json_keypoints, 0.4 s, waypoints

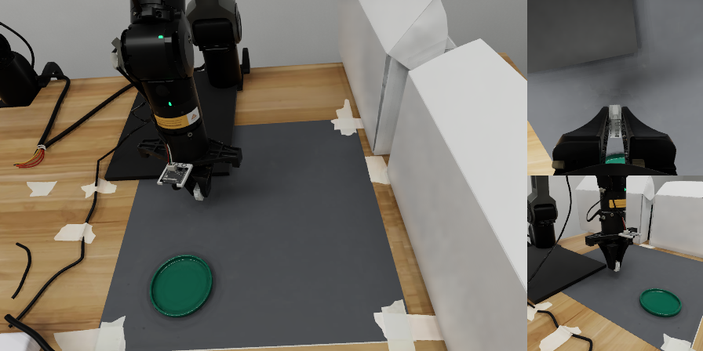R 328 -9 44, 7 -2 -100, 20 98 0, 12. Camera 640 124 446, -63 -7 -77, -1 100 -8
{"arm": {"points": [319.2, -7.0, 164.1, 324.9, -24.5, 44.4, 331.1, 6.9, 44.4]}}

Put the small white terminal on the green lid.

{"arm": {"points": [398.0, -15.9, 179.5, 404.5, -28.4, 59.8, 408.7, -7.1, 59.8]}}
